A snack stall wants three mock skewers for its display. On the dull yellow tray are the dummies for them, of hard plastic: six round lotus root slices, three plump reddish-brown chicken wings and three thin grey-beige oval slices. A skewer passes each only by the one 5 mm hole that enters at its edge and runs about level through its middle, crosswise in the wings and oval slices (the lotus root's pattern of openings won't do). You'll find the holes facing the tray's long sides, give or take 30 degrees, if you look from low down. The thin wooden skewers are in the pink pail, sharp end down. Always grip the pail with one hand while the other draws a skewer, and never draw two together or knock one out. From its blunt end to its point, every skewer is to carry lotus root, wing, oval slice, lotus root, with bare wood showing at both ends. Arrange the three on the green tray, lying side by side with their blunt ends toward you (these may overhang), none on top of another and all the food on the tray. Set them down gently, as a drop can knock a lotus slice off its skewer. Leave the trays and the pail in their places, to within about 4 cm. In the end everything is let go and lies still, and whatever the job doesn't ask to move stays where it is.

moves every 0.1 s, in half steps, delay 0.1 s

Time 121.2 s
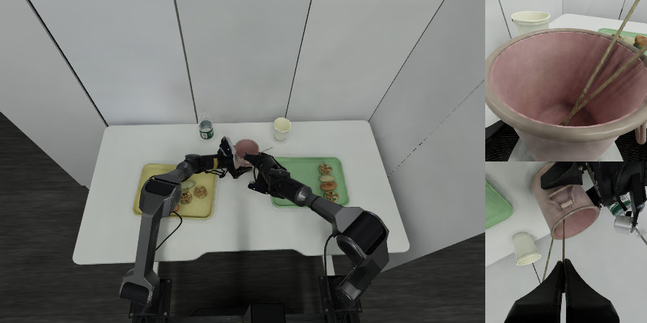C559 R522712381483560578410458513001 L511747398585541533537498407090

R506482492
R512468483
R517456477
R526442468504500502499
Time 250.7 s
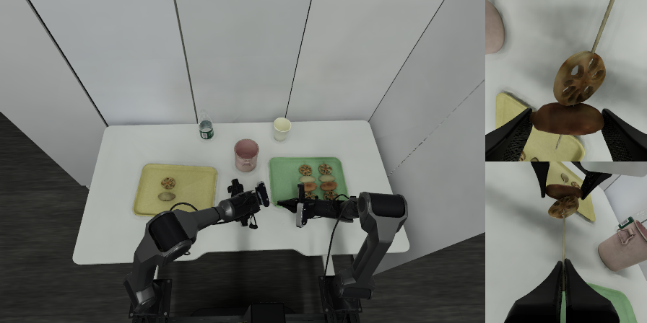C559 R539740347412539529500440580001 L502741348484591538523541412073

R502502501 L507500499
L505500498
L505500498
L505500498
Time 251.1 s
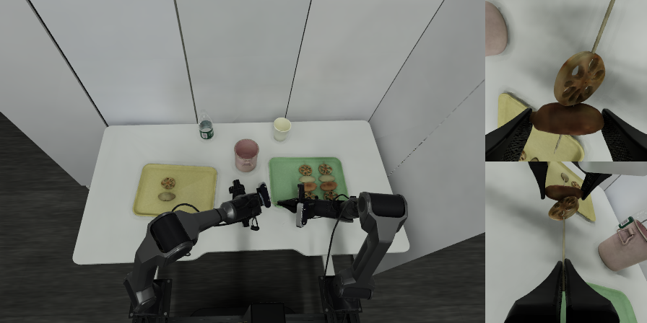C559 R539740347413539529500440580001 L502741348483590539523542412073

L505500498
L503500497
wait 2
L503500499501502498516
L503498499501500498516
L500498500500500500509
R498494499 L495498502
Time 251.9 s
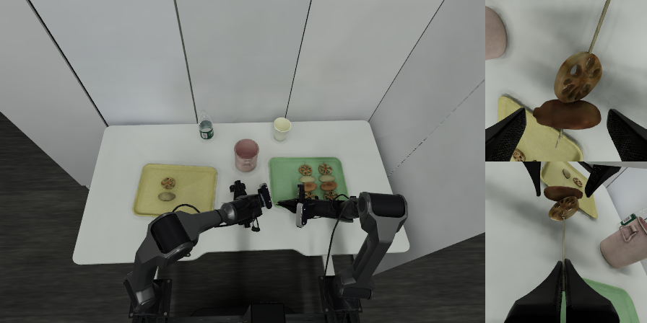C559 R540741347414541529499441581001 L503741347485591540523542412087

R498494499 L493498501
R498494499 L495498502
R498494499 L467480496491500500500
R498496499 L440464488482500501500
L424460483470496499500
L423468480461492500500
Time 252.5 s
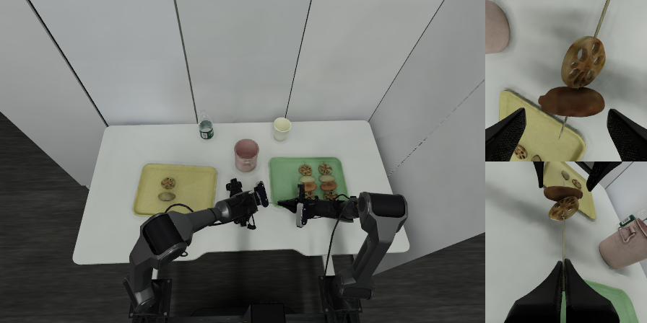C559 R540741347413540529500440580001 L497736347486593534524537410087

L427486482465480495500
L433496487475470493500
L436502501484460491500
L435508508488456492500
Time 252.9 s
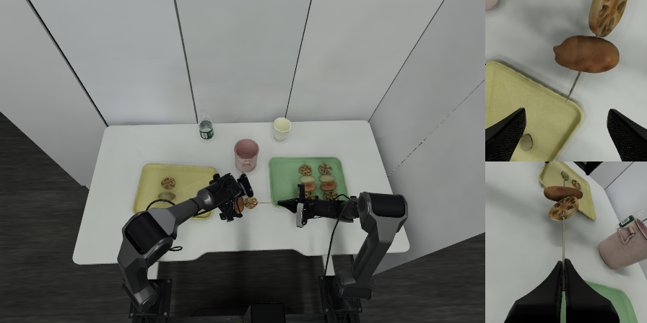C559 R540740347413540529500440580001 L485734346486597518537522410087

L435512512488454492500
L435512517491452491500
L434512518491452491500
L434512518493452490500
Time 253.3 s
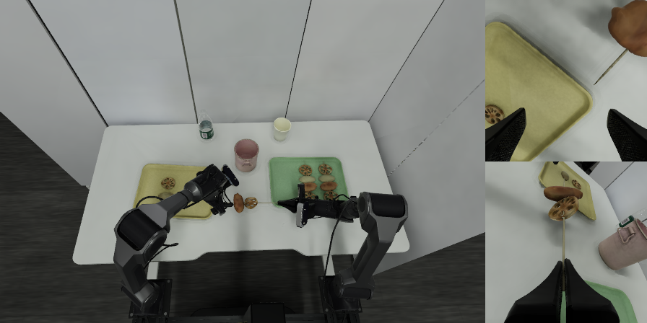C559 R540740347413540529500440580001 L474735349486598510560517422087

L435512521493452490500
L435514521493454490500
L435514521493454490500
L434516520493454490500
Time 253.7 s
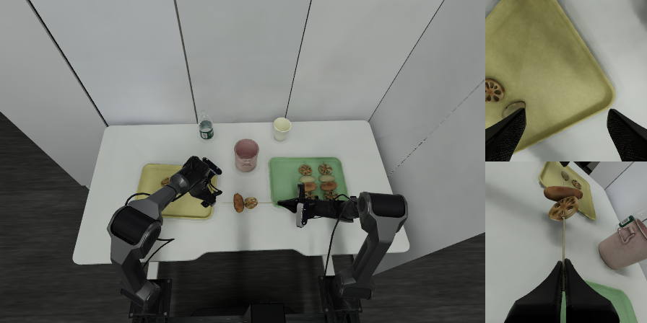C559 R540740347413540529500440580001 L463736353488599505579512440087

L434520520496452489500
L434522520496452489500
L434524518496452489500
L433526518496454489500
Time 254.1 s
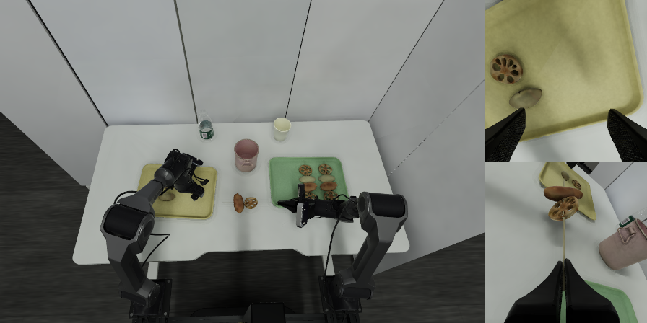C559 R540741347413540529500440580001 L451738356492600501592507462087

L437526513496456489500
L444526512497462492500
L456524509497468492500
L476518504496478494500
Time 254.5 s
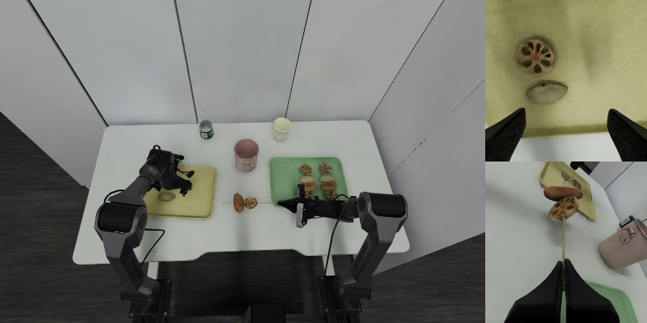C559 R540741347413540529500440580001 L440740359496600499599504484087

L481518502498482495500
L483516503498484495500
L481518502498484495500
L481518502498486495500
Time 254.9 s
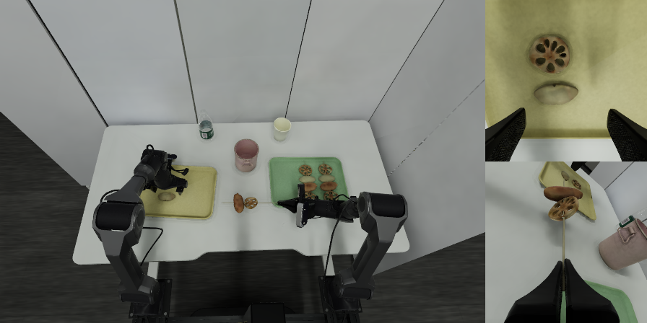C559 R540741347413540529500440580001 L437742359498600499600502492087

L484516501497486497500
L487516500497486497500
L487516500497486497500
L490516502498488495500
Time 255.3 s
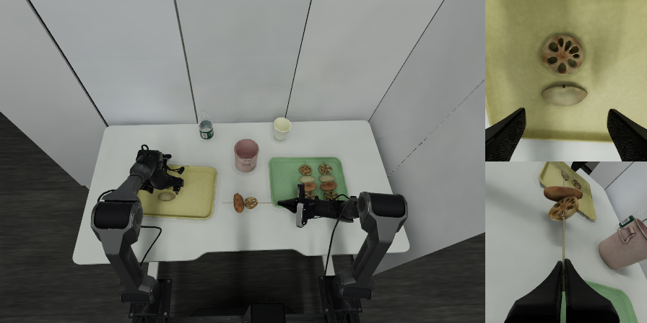C559 R540741347413540529500440580001 L434743359499600498600501498087

L495514502499492497500
L499512502
L500510500
L501510498
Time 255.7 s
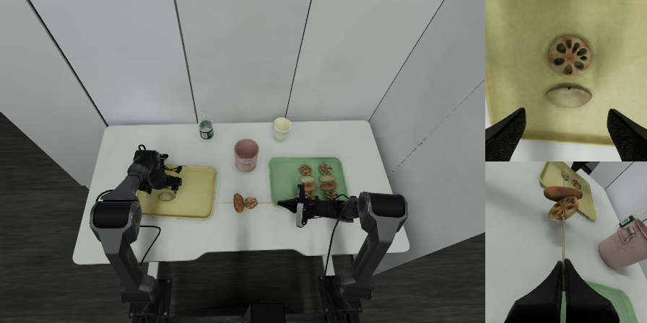C559 R540741347413540529500440580001 L433743360499600498600501501087

L501510498
L501510498
L503508499
L503506499
hold
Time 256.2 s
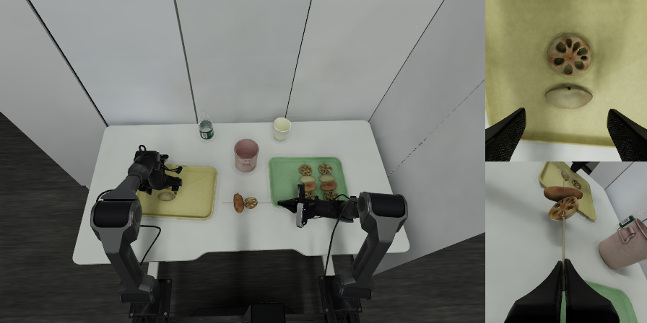C559 R540741347413540529500440580001 L433744359499600498600501502087

hold
hold
hold
L501518503498500499495
L500532504500500500495
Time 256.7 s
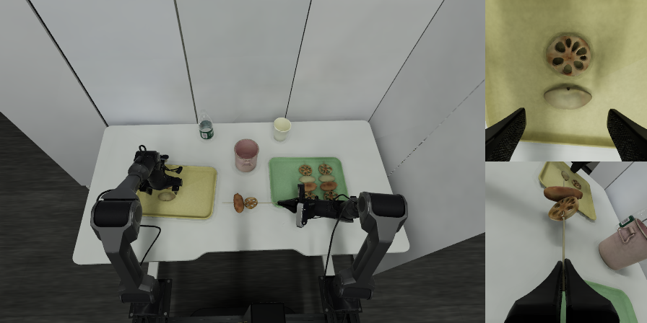C559 R540741347413540529500440580001 L433745359500600497600500502086

L500538504
L501526503
L500520504
L500518504
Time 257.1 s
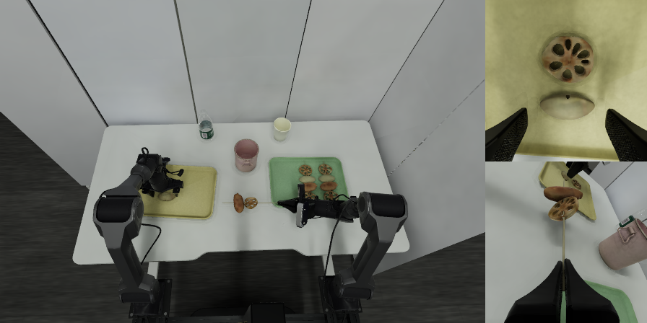C559 R540741347413540529500440580001 L433750360500600497600500502084

L499520502
L500514500
L500512500
L499512502
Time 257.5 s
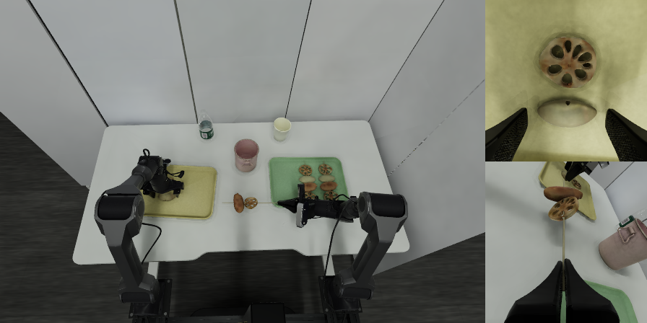C559 R540741347413540529500440580001 L433753360500600497600500502084

L500516500
L500516500
L500510500
L499504502
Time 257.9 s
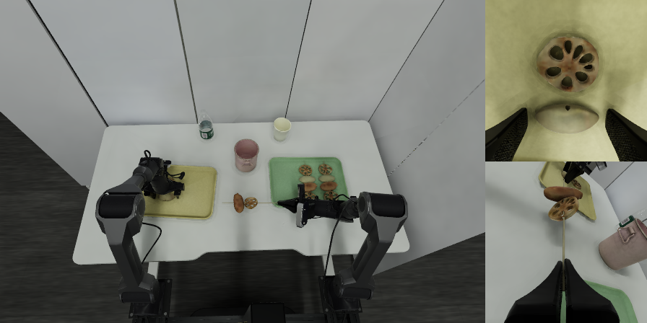C559 R540741347413540529500440580001 L433755360500600497600500502084

hold
hold
L499502502500502500495
L499502502500500500495
L497502501500502500495
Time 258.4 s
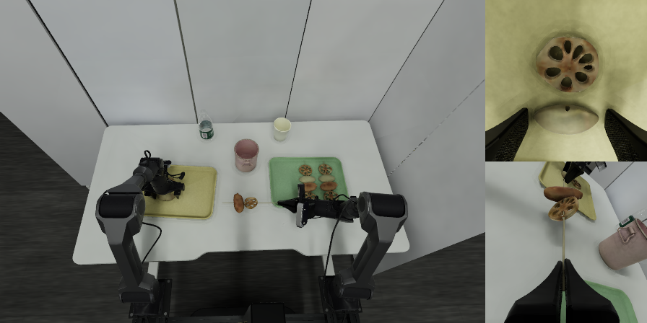C559 R540741347413540529500440580001 L434755360500600498600500503080

L498500499500502500495
L500500500500502500495
L500502500500502500495
L500500500500500500495
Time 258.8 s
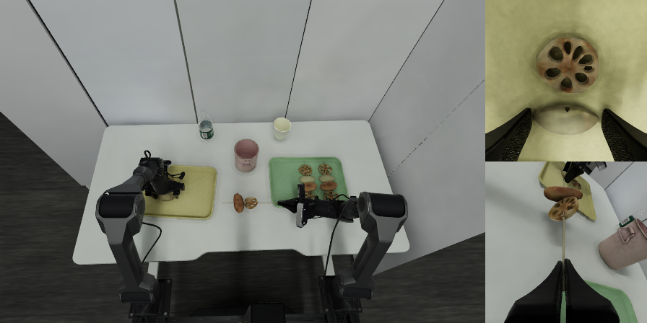C559 R540741347413540529500440580001 L434755360500600498600500503073

L498500499500500500495
L500500500500500500495
L501500498500500500495
L501500498498500499495
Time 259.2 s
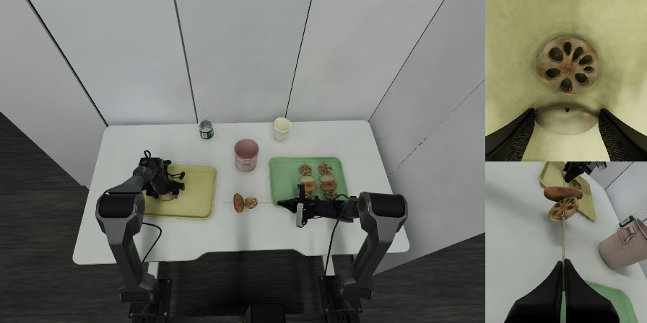C559 R540741347413540529500440580001 L433755360500600498600500502068

L500500500500500500495
L501500498500500500495
L501464498500502500508
L503428499
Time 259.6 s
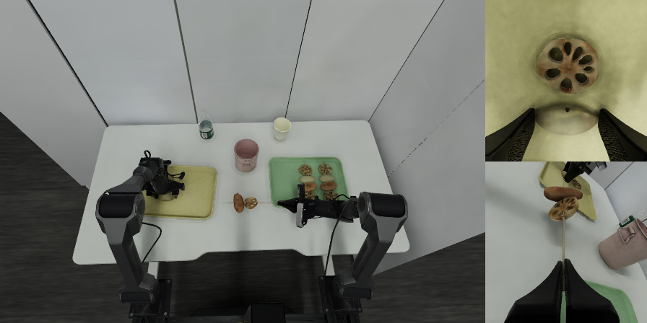C559 R540741347413540529500440580001 L433755360500600498600500502068

L516420499502518501500
L529424500504532500500
L540444499506546501500
L543456498506550501500
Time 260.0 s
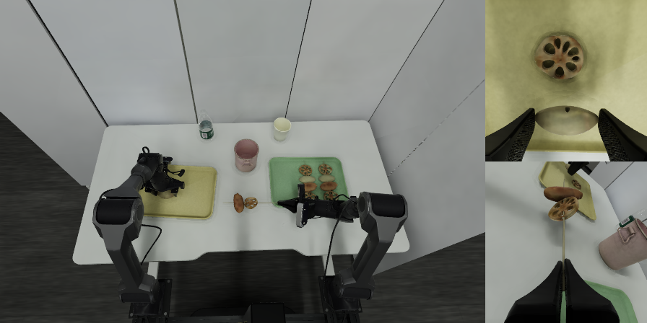C559 R540741347413540529500440580001 L436746359500600498599500489068

L543462498506550501500
L541466497506550501500
L540470494505550502500
L541472492505550502500
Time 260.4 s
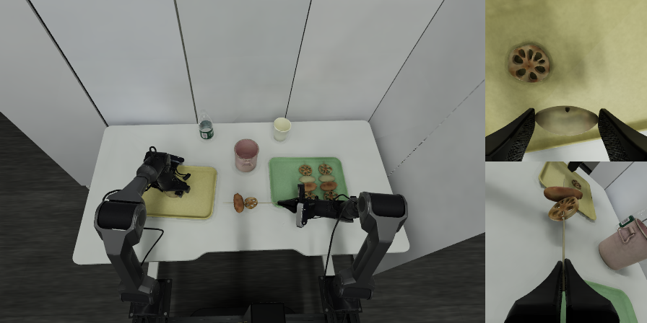C559 R540741347413540529500440580001 L443743359500600500593500462068

L540476490504550502500
L540478490504550502500
L538480489504550502500
L539482487504550502500
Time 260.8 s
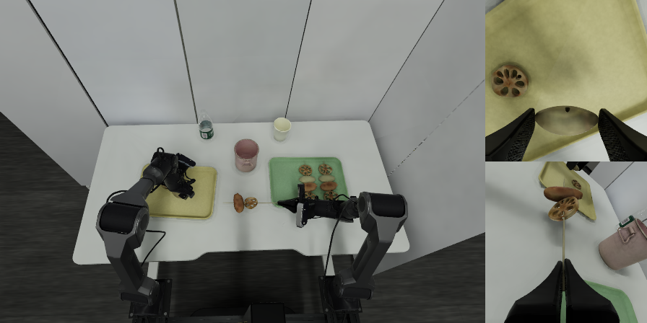C559 R540741347413540529500440580001 L450741358501600501579500439068

L539484487504550502500
L540486490504550502500
L541488488504550502500
L541490488504550502500
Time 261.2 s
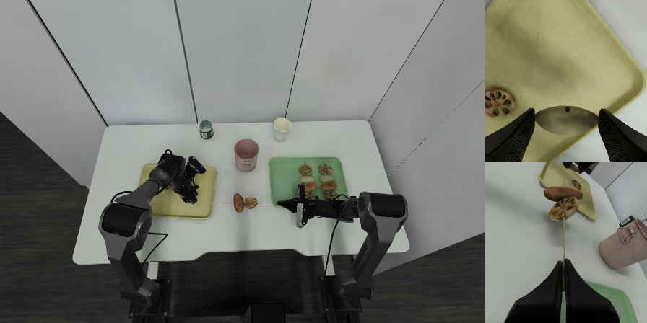C559 R540741347413540529500440580001 L456741356501600501560500420068

L542492486504550502500
L542494486505550502500
L542498486505550502500
L542500486505550502500
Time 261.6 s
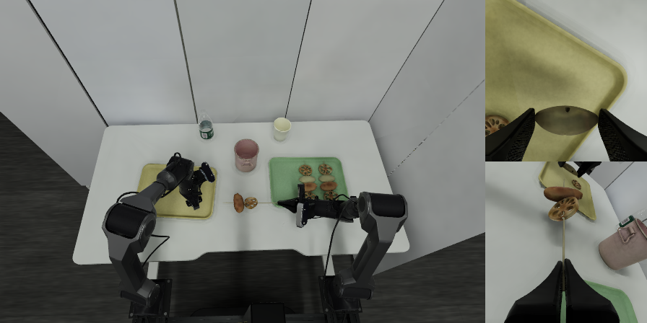C559 R540741347413540529500440580001 L462742353501600501536500407068

L542500484506550501500
L541502483506548501500
L530500487504536500500
L527496493502524501500
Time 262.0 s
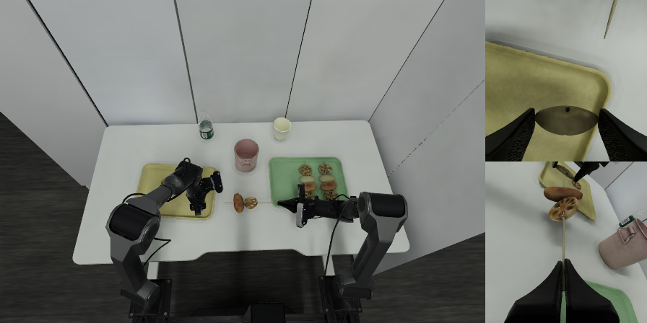C559 R540741347413540529500440580001 L468744350501600502512502401068

L525494494502516501500
L527494495500512500500
L525494498500512500500
L524494500500510500500
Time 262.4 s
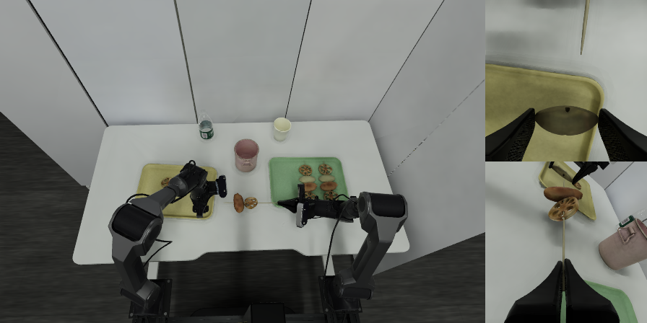C559 R540741347413540529500440580001 L471745349500600501504501400068

L524492500500510500500
L525490498498510499500
L521490498498508499500
L513490500
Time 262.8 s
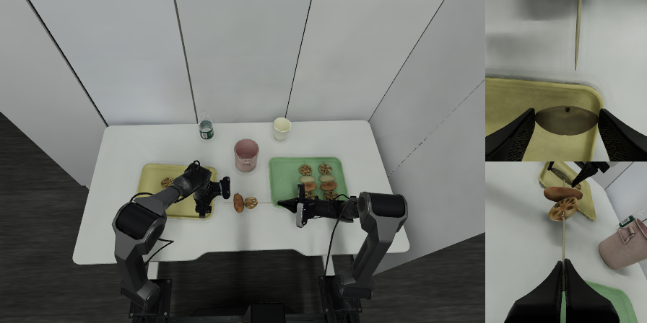C559 R540741347413540529500440580001 L474745349500600500499500400068

L511490501
L509490500
L509488500
L509488500
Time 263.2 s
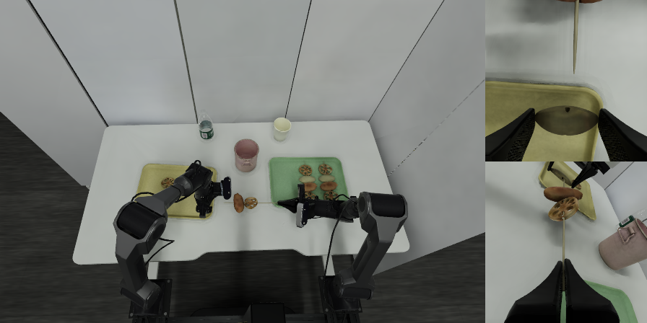C559 R540741347413540529500440580001 L474745349500600500499500400068

L507490499
L504492500
L502494501
L502496501
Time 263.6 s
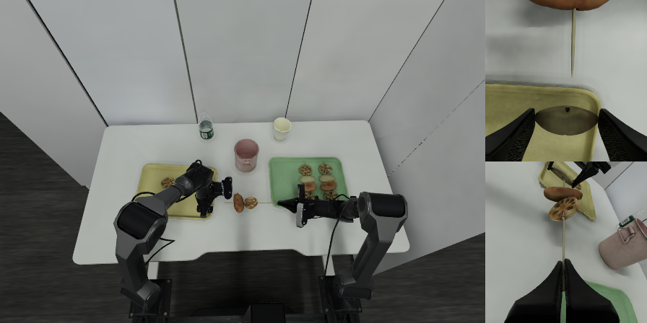C559 R540741347413540529500440580001 L475744348500600500498500400068

L502496501
hold
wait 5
L507494499504496502500
L515488496506492501500
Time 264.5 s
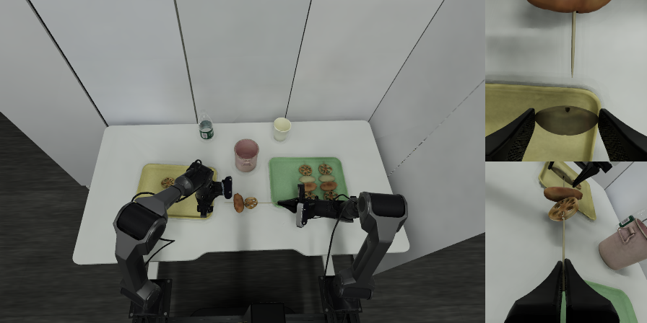C559 R540741347413540529500440580001 L476744348501600500498500400068

L518490495504492502500
L516494499499494502500
L508498502
L506502501
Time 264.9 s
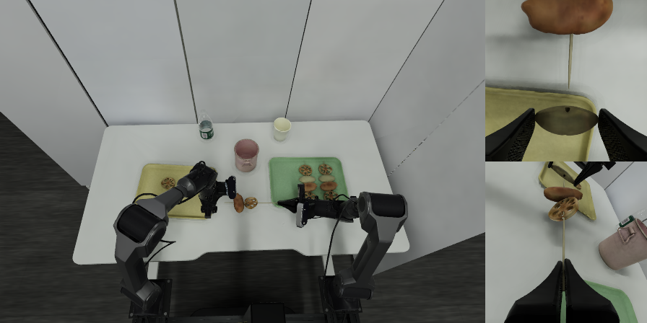C559 R540741347413540529500440580001 L479741348501600502501502400068

L507508499495500502500
L505510498
L501510498
L499510497
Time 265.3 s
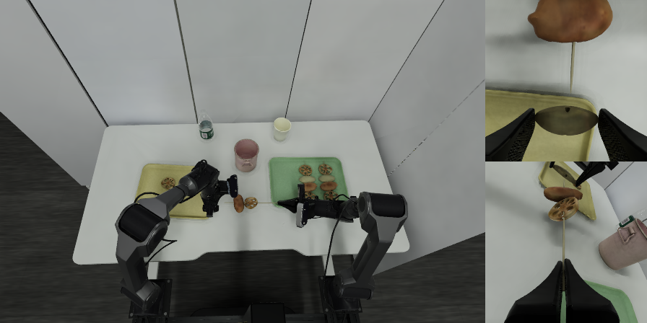C559 R540741347413540529500440580001 L480741348501600501501501400068

L499510497
L498510499
L498510499
L498508499
L500504500
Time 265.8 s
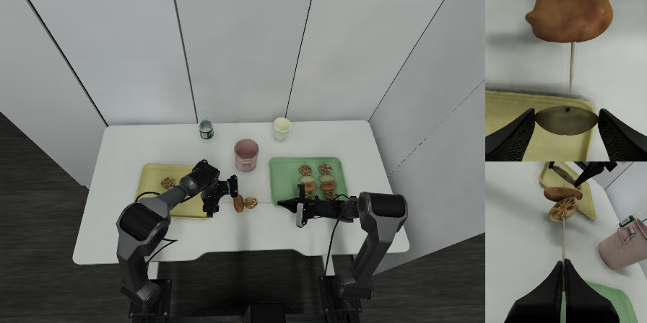C559 R540741347413540529500440580001 L480742348501600500501500400068

hold
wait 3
L503500499
L508498497498498499500
L510498498
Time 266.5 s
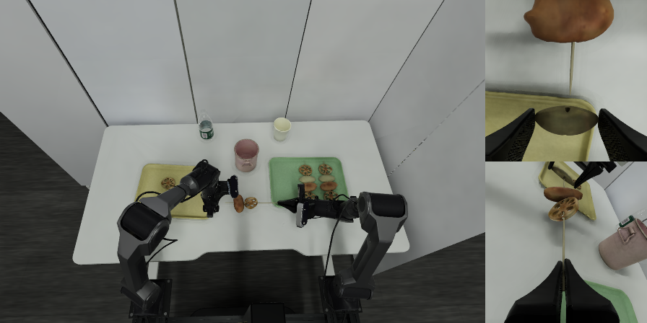C559 R540741347413540529500440580001 L480742348501600500501500400068

L512498497497498501500
L512500499
L510500498497498501500
L510500498
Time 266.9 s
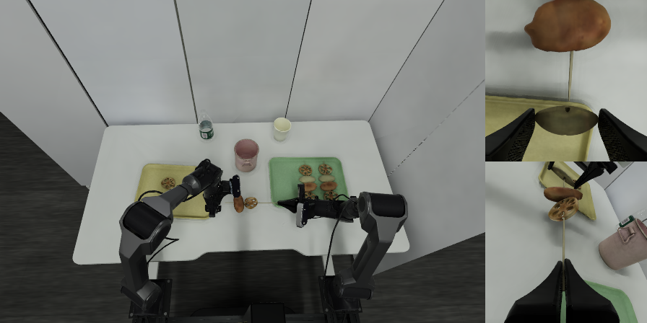C559 R540741347413540529500440580001 L482742348500600498501498400068

L510500498496500500500
L510500498
L510500498
L510500498
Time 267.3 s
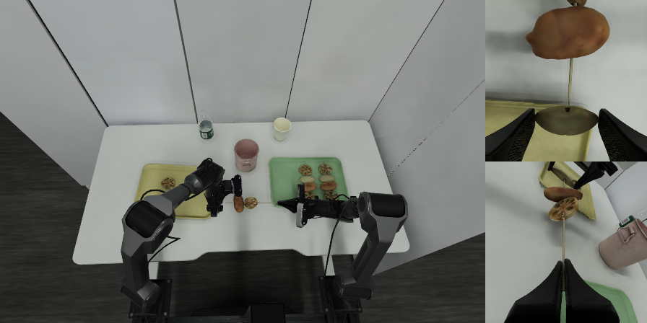C559 R540741347413540529500440580001 L484742348500600497502497400068

L512500499498500499500
L513498500496498500500
L514498498
L519498498
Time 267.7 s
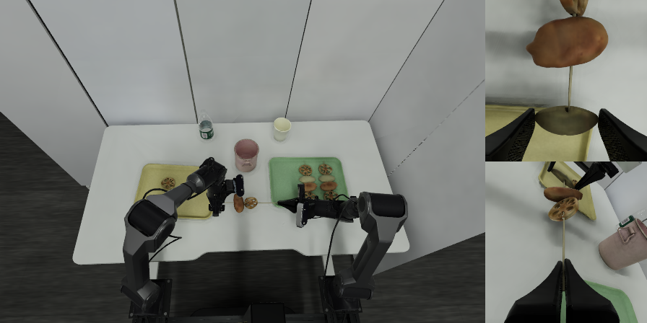C559 R540741347413540529500440580001 L485742348500600495501495400068

L521500498502498501500
L529498500513498500500
L535498501526498501500
L539494500534496502500
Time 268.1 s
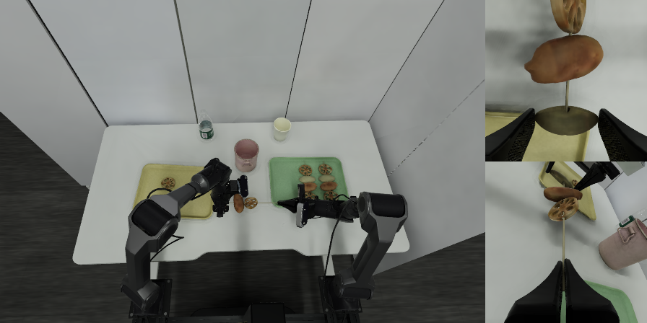C559 R540741347413540529500440580001 L490742347500600498502498400068

L542490499538496504500
L543488498540494505500
L540488499536496503500
L534488498531496503500
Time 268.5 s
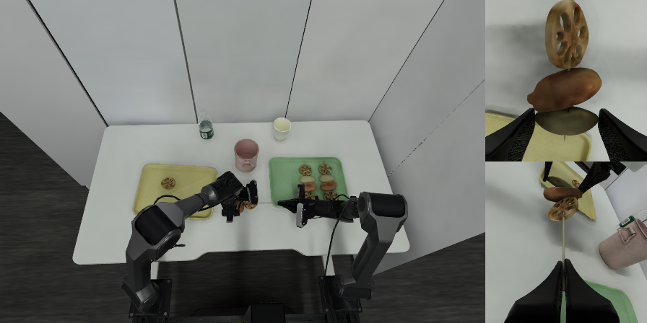C559 R540741347413540529499440580001 L497741347495598519503519402068

L527490499526498501500
L525490498522498501500
L522490499520498500500
L522492499518500499500
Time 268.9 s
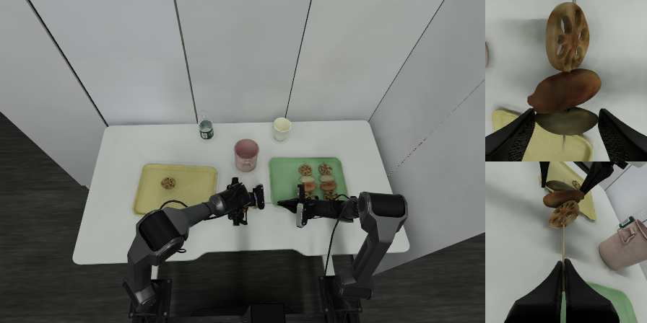C559 R540740347413539529499440580001 L500740347493595530505530405068

L522494501518500499500
L522496501518500499500
L520498500513500500500
L513498500509502500500
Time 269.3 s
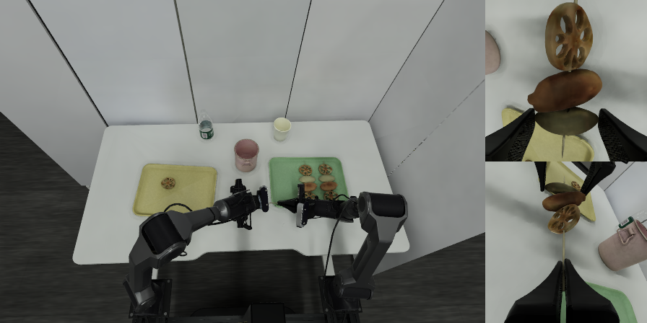C559 R540740347413539529500440580001 L503739347491592537505538408068

L509498500
L506498501
L506498501
L506498501
